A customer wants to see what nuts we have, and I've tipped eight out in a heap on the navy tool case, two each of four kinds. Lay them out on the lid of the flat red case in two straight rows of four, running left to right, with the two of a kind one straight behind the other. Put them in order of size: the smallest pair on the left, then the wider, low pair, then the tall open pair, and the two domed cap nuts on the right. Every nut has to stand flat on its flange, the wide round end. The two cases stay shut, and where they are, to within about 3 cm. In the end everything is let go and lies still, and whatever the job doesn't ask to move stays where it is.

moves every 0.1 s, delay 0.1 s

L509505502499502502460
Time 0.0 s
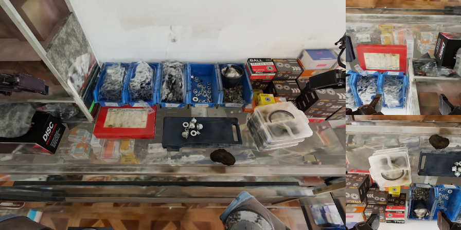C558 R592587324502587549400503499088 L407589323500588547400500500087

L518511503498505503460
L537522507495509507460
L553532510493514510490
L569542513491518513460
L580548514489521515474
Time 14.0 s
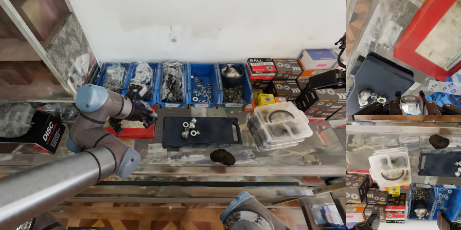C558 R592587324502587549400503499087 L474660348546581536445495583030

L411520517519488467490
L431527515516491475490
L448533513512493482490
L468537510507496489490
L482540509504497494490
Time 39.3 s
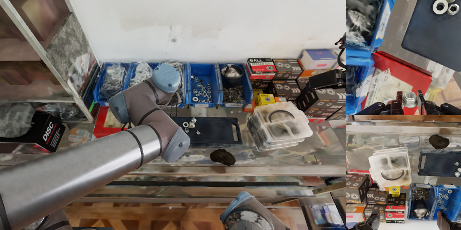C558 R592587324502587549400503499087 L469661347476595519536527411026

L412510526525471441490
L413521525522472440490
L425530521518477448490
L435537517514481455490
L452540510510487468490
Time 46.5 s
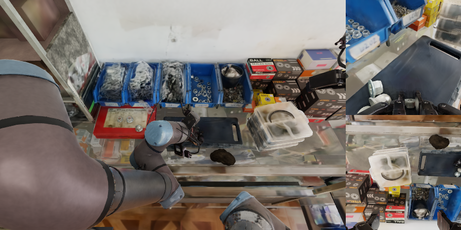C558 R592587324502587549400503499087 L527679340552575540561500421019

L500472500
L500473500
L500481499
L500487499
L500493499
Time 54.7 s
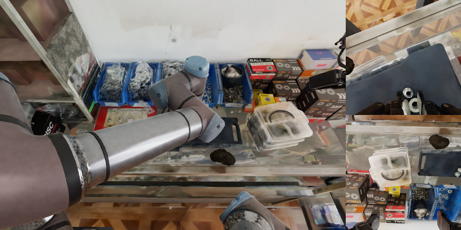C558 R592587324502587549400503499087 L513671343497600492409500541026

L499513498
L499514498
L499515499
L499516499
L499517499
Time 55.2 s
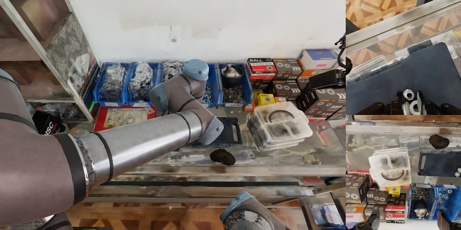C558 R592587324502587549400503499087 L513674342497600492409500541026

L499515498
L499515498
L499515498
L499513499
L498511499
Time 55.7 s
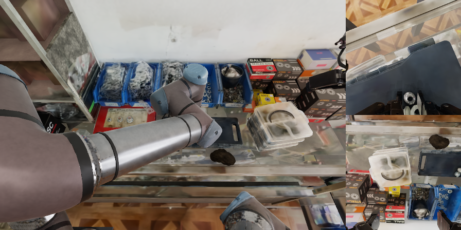C558 R592587324502587549400503499087 L513678342497600492409500541026

L498509499500500501474
L499506499500500501474
L499505499500500501474
L499503499
L499498500500500500484
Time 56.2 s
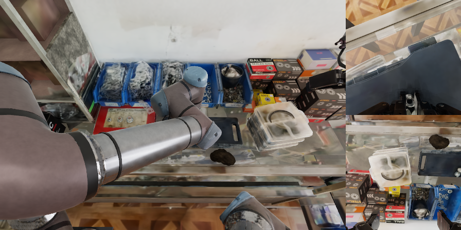C558 R592587324502587549400503499087 L513680342496600492409500541016

L499494500500500500484
L499494500500500500484
L499490500
L500487500
L500485500
L500484500
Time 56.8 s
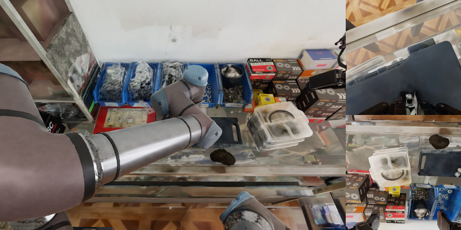C558 R592587324502587549400503499087 L512679342496600492409500541016

L500484500
L500484500
L500483500
L500486500
L500490500
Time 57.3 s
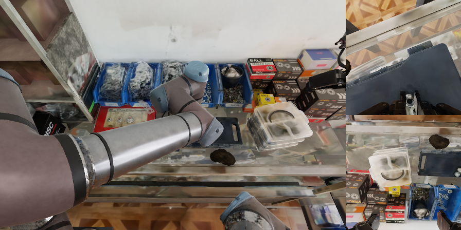C558 R592587324502587549400503499087 L512674342496600492409500541016

L500494500
L500496500
L500498501
L500498501
hold
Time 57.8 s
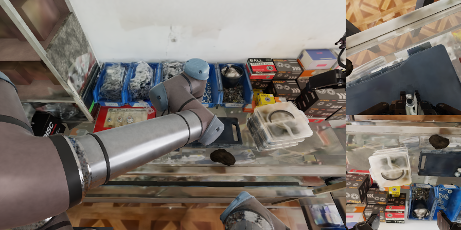C558 R592587324502587549400503499087 L512672342496600492409500541016

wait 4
L491499500500502500490
L483498500500503500490
L460494501500508500490
L439491501500512500490
L423490502500515500490
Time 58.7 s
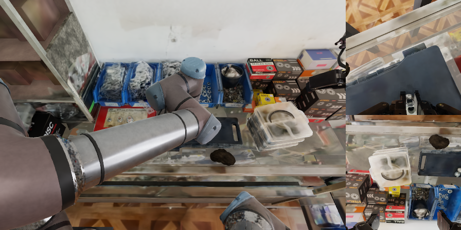C558 R592587324502587549400503499087 L508671342496600492410500543016

L413490502500517500490
L408492502500518500490
L406494502500518500490
L402497502500519500490
L399499502500520500490
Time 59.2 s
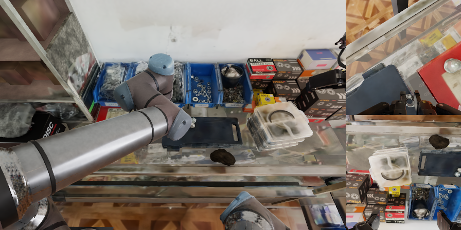C558 R592587324502587549400503499087 L483668343495600493419500558016

L399502502500520500490
L401504502500520501490
L400507502500520501490
L398509502500520501490
L400513502500519500490
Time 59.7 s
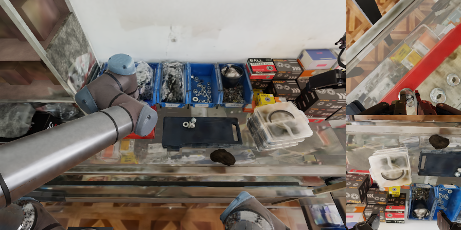C558 R592587324502587549400503499087 L453668344494600494432500574016

L402515501500519500490
L417520501500516500490
L431523500500514500490
L453525500500509500490
L471526499499506501490
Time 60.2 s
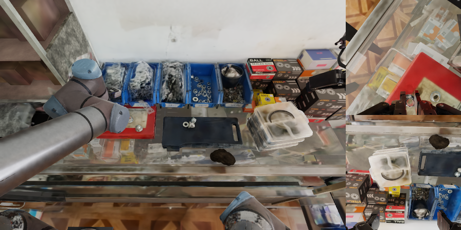C558 R592587324502587549400503499087 L426673345493600496447500585016

L484521499499503501490
L492517499
L496511499499501500514
L498508499500501500507
L499505499500500500507
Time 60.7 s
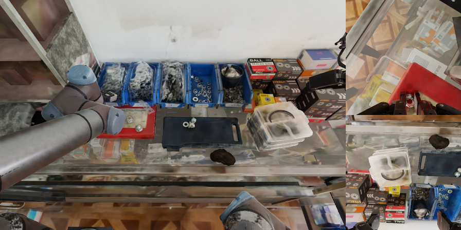C558 R592587324502587549400503499087 L420678345492600496450500587016

L500504498500500500507
L500503498
L500503498
L500502499
hold
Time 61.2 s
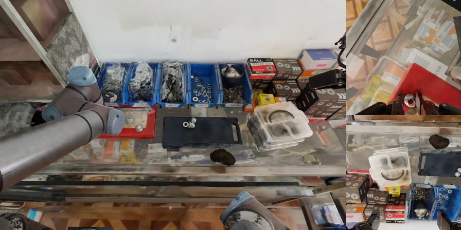C558 R592587324502587549400503499087 L420679344492600496450500587022

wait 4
L500495500
L500490500
L504479500
L508470500500502500500
L527467497500505502511
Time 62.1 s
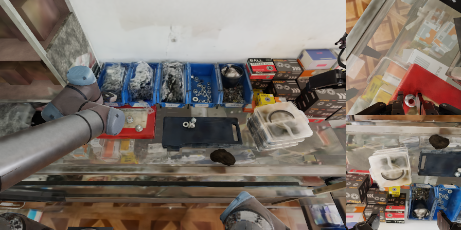C558 R592587324502587549400503499087 L420678344492600495450500587022

L545468493500509503511
L566472491501513505511
L582477489501516506511
L593481490501518507500
L600485491500519508500
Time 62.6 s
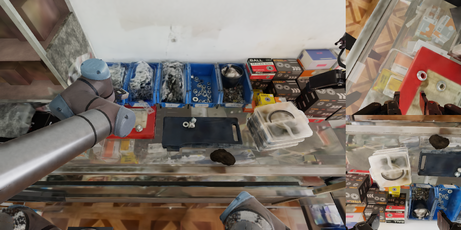C558 R592587324502587549400503499087 L435669342488599496459498591034

L607489495500521509500
L611492498499521509500
L612496502499522509500
L611499505499521509500
L610503509498521509500
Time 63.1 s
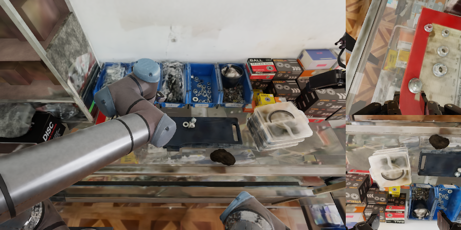C558 R592587324502587549400503499087 L467666341479598499480496598034

L609506513498521509500
L606509516497520509500
L603512519497519509500
L586512518497516508500
L571511516498513506500
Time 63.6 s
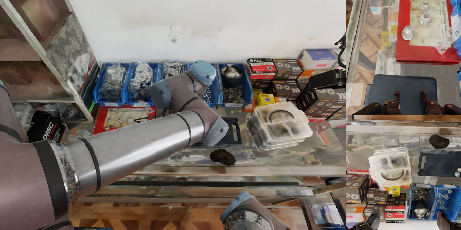C558 R592587324502587549400503499087 L499668346470595502501498600034

L547508512499509504500
L529505508499505502500
L515502504500503501500
L507501502
L504500501
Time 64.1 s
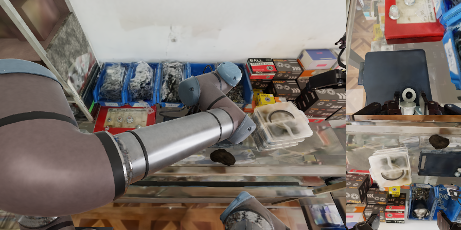C558 R592587324502587549400503499087 L513670349466594504510500600034

L502499501
hold
hold
hold
hold
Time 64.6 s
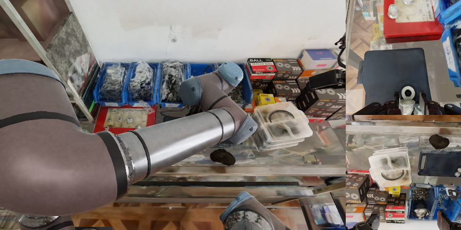C558 R592587324502587549400503499087 L514670349466594504511500599034

hold
L498505500
L496509500
L494514500
L492519500
L492520500
L492521500
L493519500
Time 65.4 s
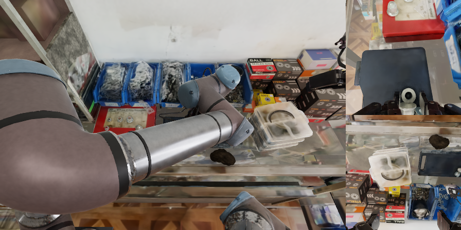C558 R592587324502587549400503499087 L512674349466594504511499599034

L493518500
L494515500
L495512500
L496509500500500500466
L497506500500500500466
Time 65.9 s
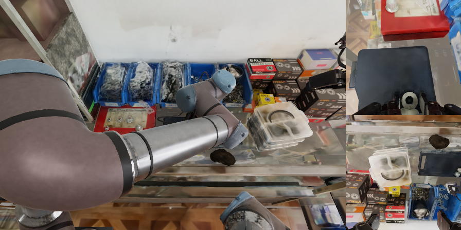C558 R592587324502587549400503499087 L511679349466594504511499599034

L498504500499500500466
L498503500
L499498500499500501475
L499494500500500501475
L499484500500500501475
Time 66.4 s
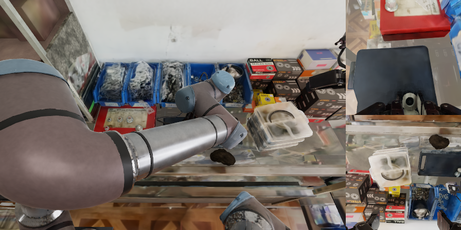C558 R592587324502587549400503499087 L510679349466594504511500599025

L500476500
L500473500
L500473500
L500480500
L500487500
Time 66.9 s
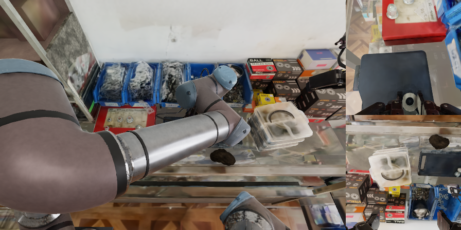C558 R592587324502587549400503499087 L510674350465594504511500599025

L500492500
L501496500
L501497500
L501498500
hold
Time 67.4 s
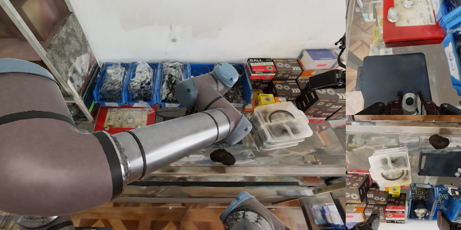C558 R592587324502587549400503499087 L510671350465594504511500599025

hold
hold
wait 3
L499500497501498494490
L499499494503496487490
L497498486506491473490
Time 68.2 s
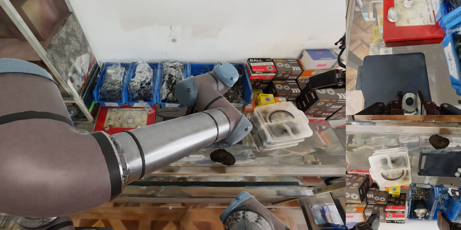C558 R592587324502587549400503499087 L511671349467594504510499599025

L496497480509487460490
L495497474509482448490
L495496470509480439490
L494496469507480437490
L493495469505481438490
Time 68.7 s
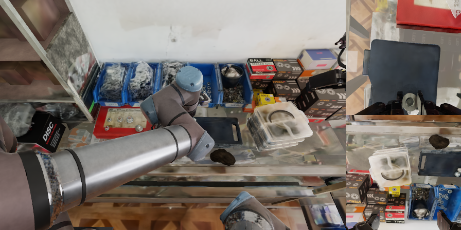C558 R592587324502587549400503499087 L510671344508599511493490599025

L493498471503483443490
L492501472501486447490
L493511478500490460490
L493521483499493472490
L494526488499496483490
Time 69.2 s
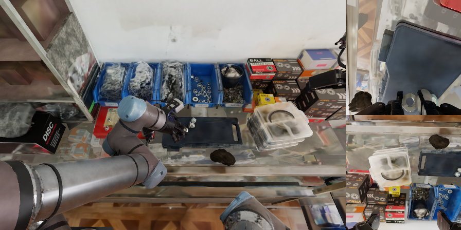C558 R592587324502587549400503499087 L509672336557580520472496596025

L496528493500498491490
L497524496500499495490
L498519497
L498512498
L499508499
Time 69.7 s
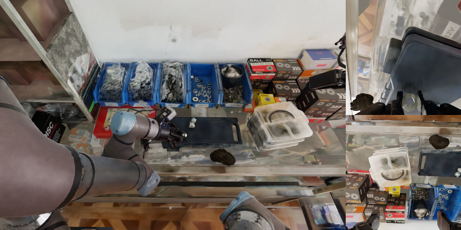C558 R592587324502587549400503499087 L509678334566572521469500595025

L499505499499500500514
L499504499499500501507
L499503499499500501507
L499503500500500501507
L499502500
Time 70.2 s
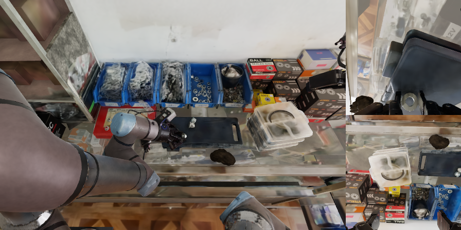C558 R592587324502587549400503499087 L508680334566573521469500595031

hold
hold
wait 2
L499495499
L498490499
L497477499498500505500
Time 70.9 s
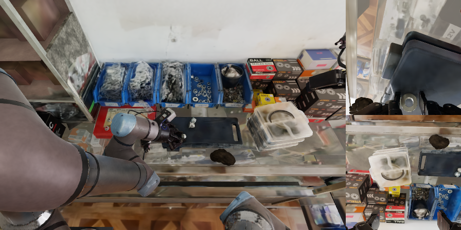C558 R592587324502587549400503499087 L508680334565573521469500595031

L497466499496500510500
L500459500493499519505
L503455501490499527505
L505458501488499536505
L506461501486499542505
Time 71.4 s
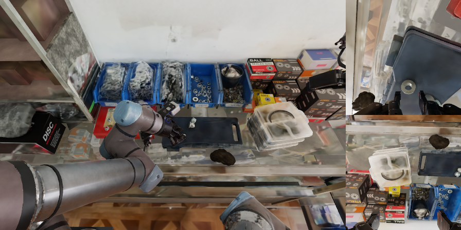C558 R592587324502587549400503499087 L508671334554582517469501595034

L506470501484499549500
L507477500482499554500
L508494501480498561500
L509510501478498567500
L508519501480498561500
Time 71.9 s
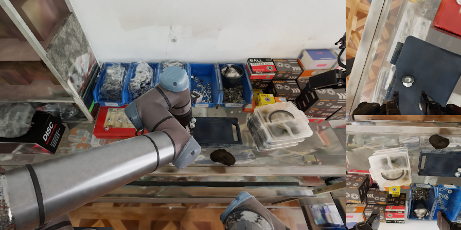C558 R592587324502587549400503499087 L511665335509600502467501594036

L507524501483499554500
L505519500488500539500
L503513500493500524500
L502507500496500513500
L501503500498500506500
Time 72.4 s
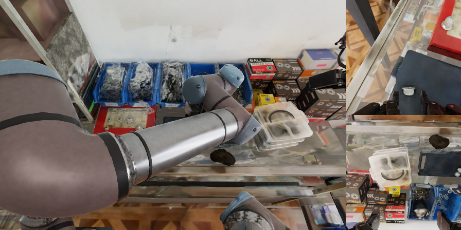C558 R592587324502587549400503499087 L513671335461591486466500594036

hold
hold
hold
hold
hold
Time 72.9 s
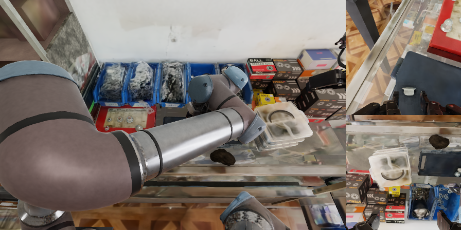C558 R592587324502587549400503499087 L513672335458589484466500594036

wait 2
L498505499
L496510499
L492517497
L490521497
L489522497
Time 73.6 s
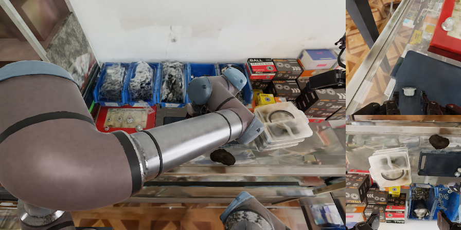C558 R592587324502587549400503499087 L512674335458589485466500594036

L490521497
L491517497
L493514498
L495510498500501500463
L496507499500501500463
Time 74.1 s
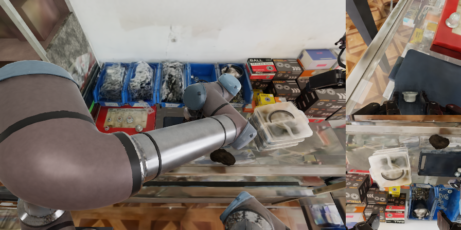C558 R592587324502587549400503499087 L510679334458590485466500594036

L497505499500500500463
L498503499
L499497500500500501475
L499492500500500501475
L499487500500500501475
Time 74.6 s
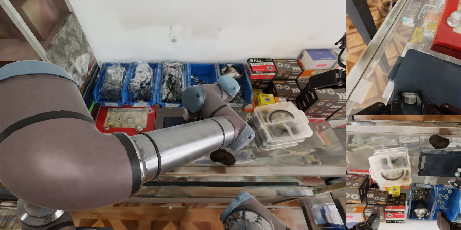C558 R592587324502587549400503499087 L509680334458590485466500594025

L499482500
L500484500
L500488500
L500493500
L500496500
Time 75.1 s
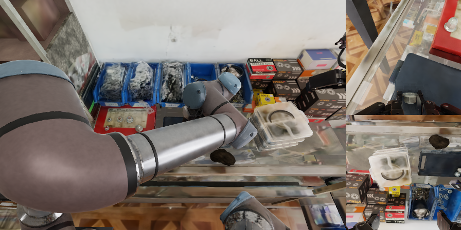C558 R592587324502587549400503499087 L509676334458589485466500594025

L500497500
hold
hold
hold
hold
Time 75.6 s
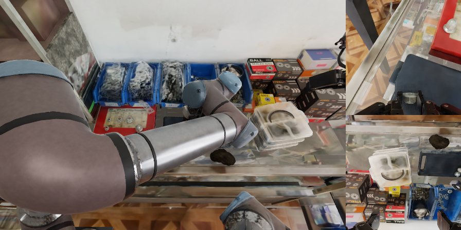C558 R592587324502587549400503499087 L509675334458589485466500594025

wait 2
L492497501505495501490
L484494502510490502490
L463487505522477505490
L446481507533466507490
L433479508541458507490
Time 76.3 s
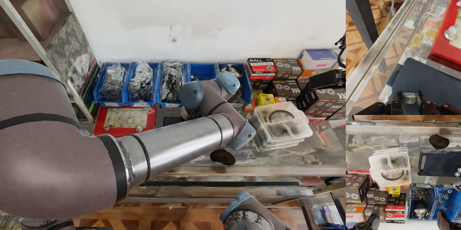C558 R592587324502587549400503499087 L505674334457590489458491590025

L425478509546454506490
L420481510549451504490
L416483510552450502490
L414487510554449498490
L412491511556449496490
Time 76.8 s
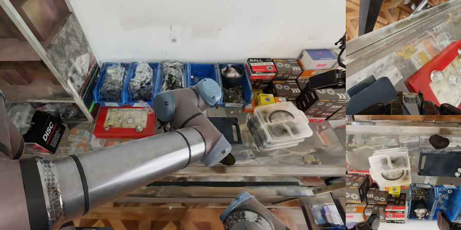C558 R592587324502587549400503499087 L481667337451586512423451541025

L412495511557449492490
L411499511558450489490
L411504510559452486490
L411508510560453483490
L415514510557457481490
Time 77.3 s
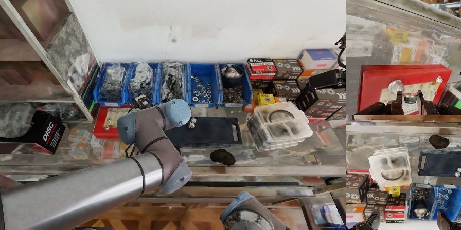C558 R592587324502587549400503499087 L457666340446578533416453473025

L419518510555461481490
L437523511543471484490
L453526511531479488490
L470526511519487493490
L483526510511493496490
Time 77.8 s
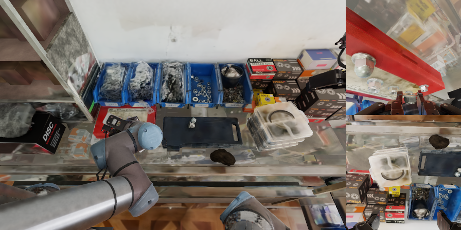C558 R592587324502587549400503499087 L436671344443565550430493429025

L490521507505496498490
L495516504502498499490
L497511502501499500514
L498508500500500500507
L498505500500500500507
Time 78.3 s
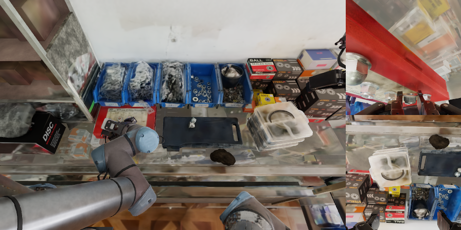C558 R592587324502587549400503499087 L433677346443563552433500426025

L498503499500500500507
L498502499
L498502499
L498502499
hold
